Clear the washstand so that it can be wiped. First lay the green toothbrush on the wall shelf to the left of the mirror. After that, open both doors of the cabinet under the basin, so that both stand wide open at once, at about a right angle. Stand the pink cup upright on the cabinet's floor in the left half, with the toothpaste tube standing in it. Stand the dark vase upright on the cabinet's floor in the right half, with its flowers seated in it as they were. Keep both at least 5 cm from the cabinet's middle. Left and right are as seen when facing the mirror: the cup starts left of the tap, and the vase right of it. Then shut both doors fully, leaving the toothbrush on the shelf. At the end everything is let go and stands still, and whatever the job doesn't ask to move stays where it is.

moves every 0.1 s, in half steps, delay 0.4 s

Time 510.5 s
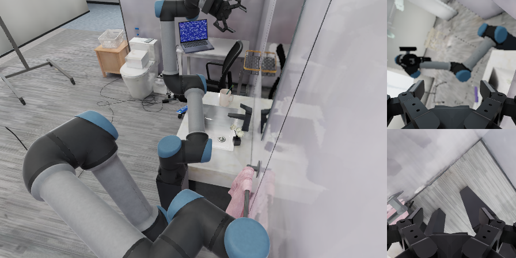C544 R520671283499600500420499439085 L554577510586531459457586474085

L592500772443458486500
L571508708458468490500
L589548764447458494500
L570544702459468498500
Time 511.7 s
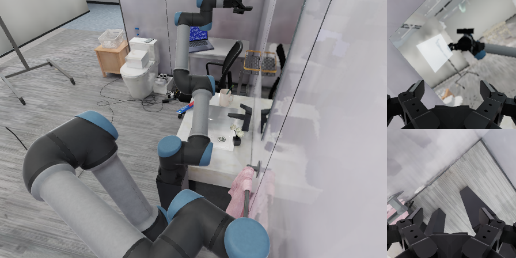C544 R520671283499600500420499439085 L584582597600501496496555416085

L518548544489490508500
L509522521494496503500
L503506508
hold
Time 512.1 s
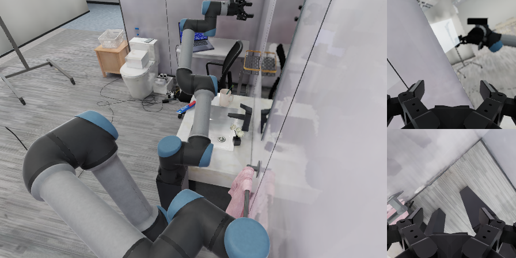C544 R520671283499600500420499439085 L591600615599508507503541409085

L500494498
L499492496
L499492496
L499492496
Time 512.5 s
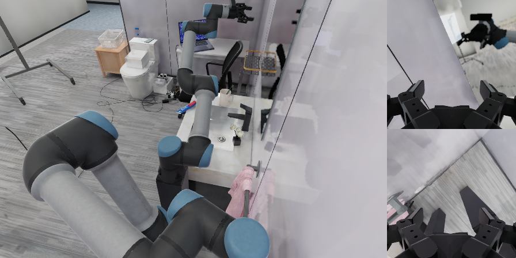C544 R520671283499600500420499439085 L592602617599509509504540408085

L499494496
L500494498
L500496498
L500496498
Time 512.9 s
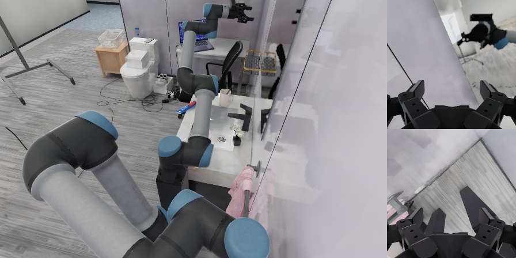C544 R520671283499600500420499439085 L592602617599509509504540408085

L500496498
L500496498
L500500502498498502500
L507514517493494505500
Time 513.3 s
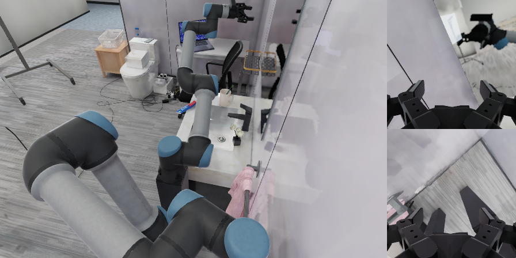C544 R520671283499600500420499439085 L592602617599509509504540408085

L514536540488486512500
L524568565479478519500
L528604585470470529500
L530642593461462540500
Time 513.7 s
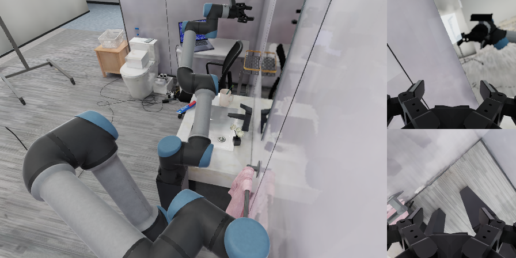C544 R520671283499600500420499439085 L592602618599510509505539408085

L525682587455458551500
L514722571450458562500
L498756541448458572500
L492706517458470559500
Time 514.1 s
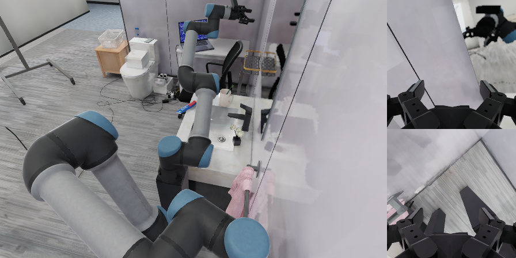C544 R520671283499600500420499439085 L595611626597519517511531405085

L476724485459474567500
L456734450458478573500
L433756415454482586500
L440702420463488568500
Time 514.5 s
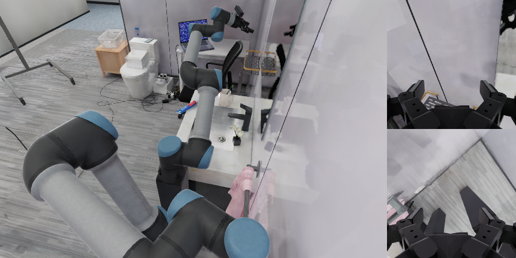C544 R520671283499600500420499439085 L597637635584547527522515404085

L424702392462492574500
L410692370462498574500
L395688349463502578500
L413642375470502561500
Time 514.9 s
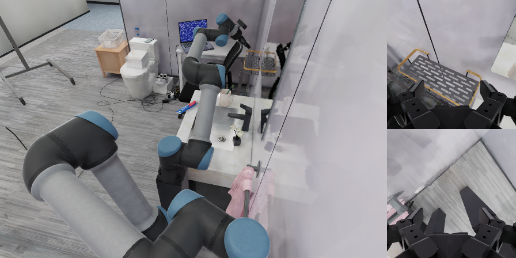C544 R520671283499600500420499439085 L592665629564574523528506404085

L409626372472506559500
L411604377476508554500
L419588386477508550500
L432566407481508539500
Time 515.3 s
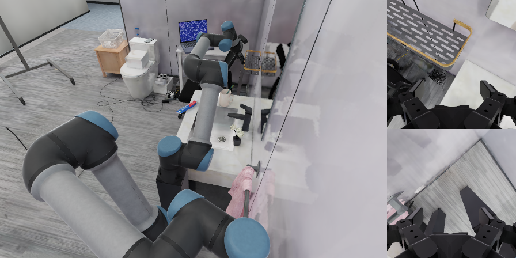C544 R520671283499600500420499439085 L581688614538592511529500404085

L454542436488506526500
L472524462492504515500
L485510480495502509500
L492504489
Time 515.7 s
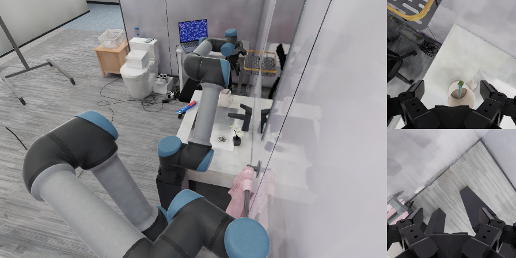C544 R520671283499600500420499439085 L572701601518598501527496404085

L495500495
L497498496
hold
hold
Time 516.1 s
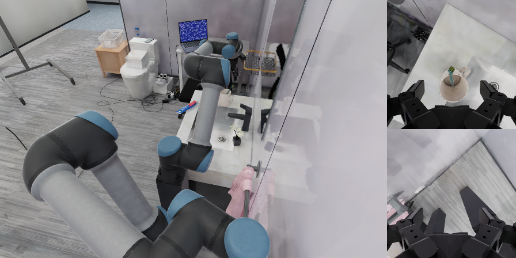C544 R520671283499600500420499439085 L568704596512599498526495404085

hold
hold
hold
L501498504
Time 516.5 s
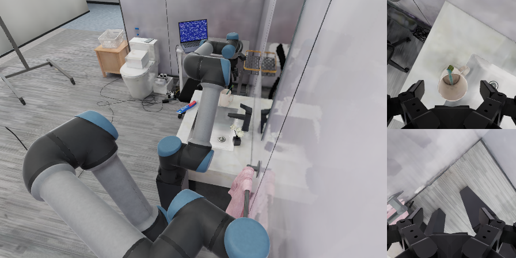C544 R520671283499600500420499439085 L568704596511599498526495404085

L501498504
hold
hold
hold
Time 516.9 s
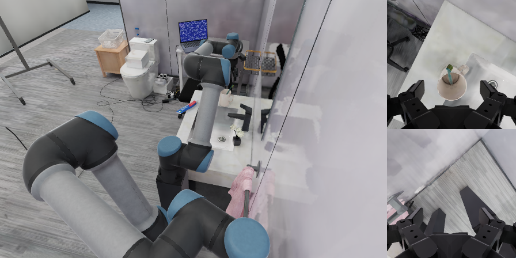C544 R520671283499600500420499439085 L568704595511599497526494404085

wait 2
L505540503
L515610506496498499500
L519646505496498499500
L516632502494498499500
L512598498
L508560497
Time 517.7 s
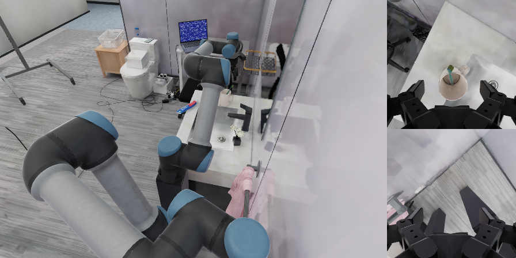C544 R520671283499600500420499439085 L568705596511599498526495404085

L503534495
L503520495
L501514496
L501510496
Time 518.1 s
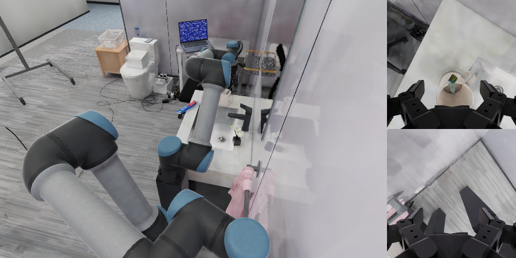C544 R520671283499600500420499439085 L570719597512599496526493404085

L501508496
L501508496
L501508496
L501508496
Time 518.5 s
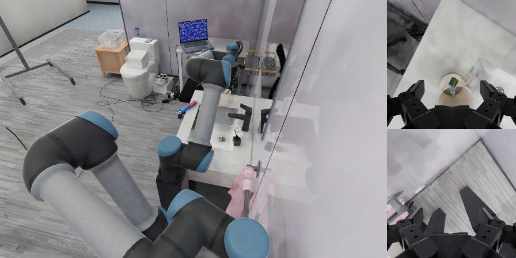C544 R520671283499600500420499439085 L570721597512599496527493404085

L501506496
L501506496
L499504496
hold
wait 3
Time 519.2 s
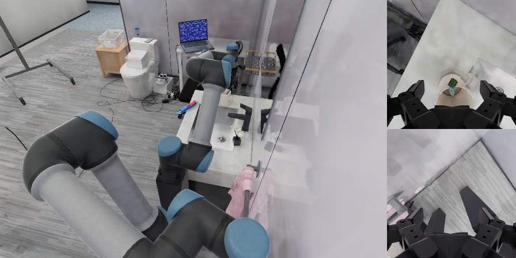C544 R520671283499600500420499439085 L570721597512599495527492404085

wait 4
L500496502502500500460
L500496502502500500460
L500496502502500500460
hold
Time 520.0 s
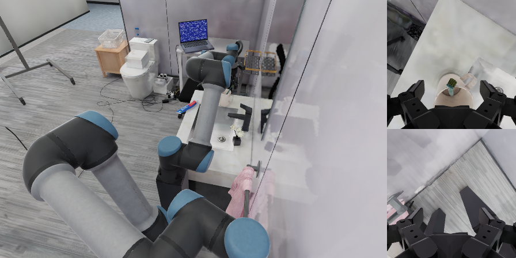C544 R520671283499600500420499439085 L570722596512599495527492404085

L500496500500500500460
L500496500500500500460
L500498500500500500460
L500498500500500500460
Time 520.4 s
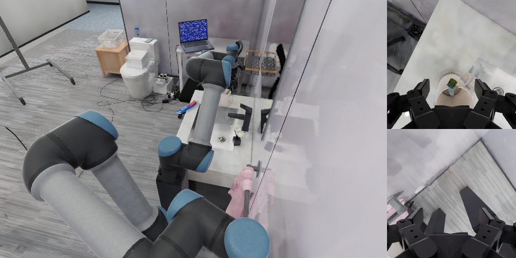C544 R520671283499600500420499439085 L570722596512599496527493404055

L500498500500500500469
L500498500500500500484
L500498500500500500485
L500500500500500500485
